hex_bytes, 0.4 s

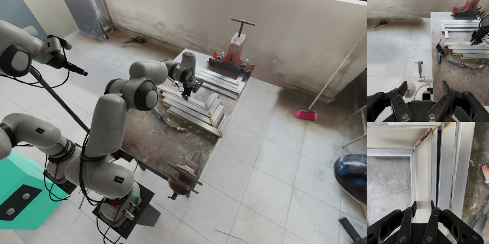R 29 886 831, 0 100 -1, -51 -1 -86, 39. L -550 559 708, 25 86 44, 87 0 -49, 89. Camera 971, 0 83 56, 100 0 0

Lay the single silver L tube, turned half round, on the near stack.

7F77A888F800800800AAE800800800800800800000
